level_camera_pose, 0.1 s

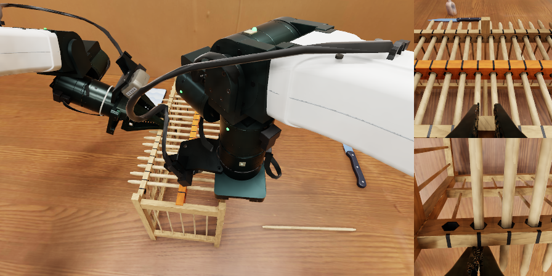R 54 350 191, 5 100 6, 10 -7 99, 5. L -87 336 335, 90 42 -10, -11 0 -99, 12. Camera 523, 1 75 66, 100 -2 0
R514587298505600506510493599005 L478584334590542490489500401012

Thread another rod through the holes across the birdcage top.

R514587298502600506510494599018 L478586334590542489489498401000
